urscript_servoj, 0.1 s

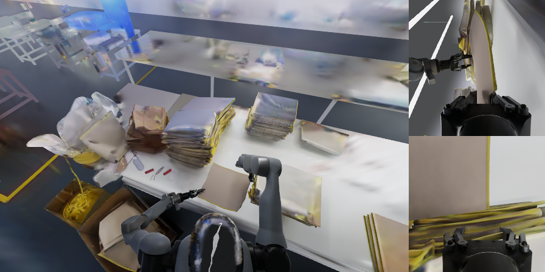R joints -141 -86 37 72 92 -39 -24, 543 -349 125, 3 -44 -90, 90 -38 21, 69. L joints 45 -48 38 -59 69 -31 -54, 452 61 86, 33 -95 -2, 0 2 -100, 20. Camera -43 14 1371, 63 3 -77, 2 -100 -3
servoj([-2.4572, -1.5049, 0.6447, 1.2498, 1.5990, -0.6857, -0.4191]) # right
rq_move(82) # right
servoj([0.7780, -0.8429, 0.6549, -1.0313, 1.2074, -0.5408, -0.9355]) # left
rq_move(205) # left

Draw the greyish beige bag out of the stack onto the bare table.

servoj([0.7619, -0.8352, 0.6965, -1.0348, 1.1885, -0.5256, -0.9586]) # left
rq_move(255) # left
